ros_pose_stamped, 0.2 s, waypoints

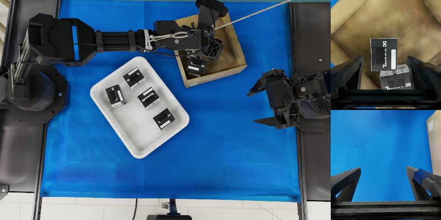R -55 -226 163, -12 56 -82, 98 22 1, 69. L 163 -75 91, 38 -17 -91, -40 -92 1, 66. Camera -199 18 877, 18 1 -98, 3 -100 -1
right_pose: {position: {x: -0.0548, y: -0.2262, z: 0.1634}, orientation: {x: -0.595, y: -0.746, z: -0.192, w: 0.232}}
right_gripper: {position: 0.0687}
left_pose: {position: {x: 0.1635, y: -0.0749, z: 0.0914}, orientation: {x: 0.956, y: -0.199, z: 0.208, w: 0.048}}
left_gripper: {position: 0.0660}

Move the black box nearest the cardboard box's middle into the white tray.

right_pose: {position: {x: -0.0547, y: -0.2260, z: 0.1635}, orientation: {x: -0.595, y: -0.746, z: -0.192, w: 0.232}}
right_gripper: {position: 0.0698}
left_pose: {position: {x: 0.1635, y: -0.0731, z: 0.0678}, orientation: {x: 0.957, y: -0.201, z: 0.204, w: 0.036}}
left_gripper: {position: 0.0652}
